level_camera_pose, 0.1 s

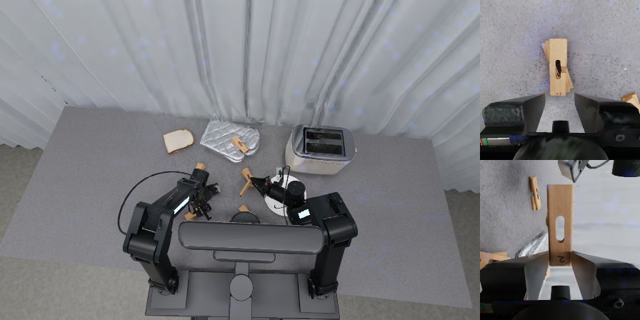R 63 908 296, -82 23 52, -19 -97 13, 27. L -155 989 214, 0 100 0, -55 0 83, 40. Camera 1054, 1 92 39, 100 -1 0
R516727324418523552481403513027 L461747304500600500445500583040

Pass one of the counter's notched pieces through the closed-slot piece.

R516727324418523552481403513015 L461751304500600500445500583039
